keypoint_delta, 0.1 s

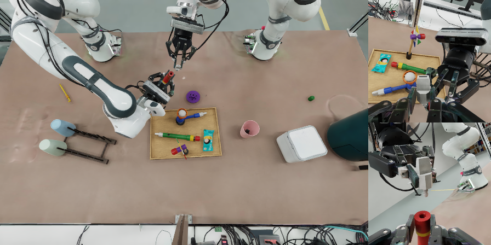R -78 685 487, 49 9 87, 76 45 -48, 24. L -40 623 491, -20 65 -73, -96 -27 2, 21. Camera 933, -2 94 34, 100 2 0

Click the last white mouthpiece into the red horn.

R500500500518511489482489511 L482502492520500495478490496
